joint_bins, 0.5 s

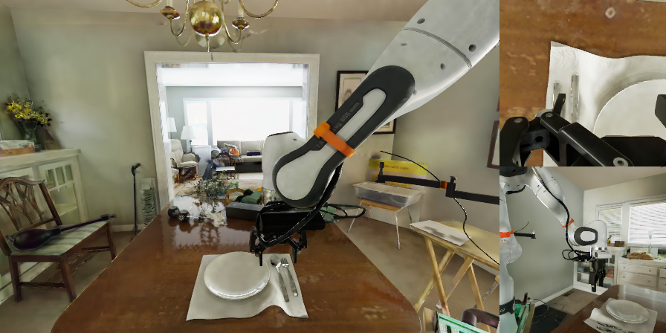R joints -12 -8 16 -148 3 141 47, 439 28 152, 0 0 -100, 72 70 0, 88. Camera 198 447 514, 61 -77 -20, -78 -62 -1

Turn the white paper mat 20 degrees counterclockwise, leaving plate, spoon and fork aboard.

done
